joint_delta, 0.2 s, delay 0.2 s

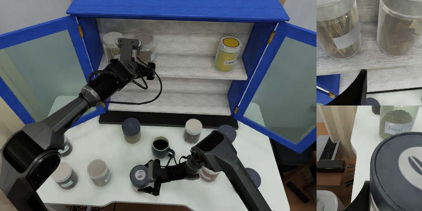R joints 39 151 -59 -51 -61 2, 227 81 61, -1 88 -47, 100 1 -1, 86. L joints -32 102 -98 36 45 -43, 474 101 458, 80 -8 -59, -10 -99 -1, 96. Camera -90 4 965, 62 2 -79, 4 -100 0

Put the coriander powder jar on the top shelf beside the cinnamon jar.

R500497498509504503490 L582391632454421568504
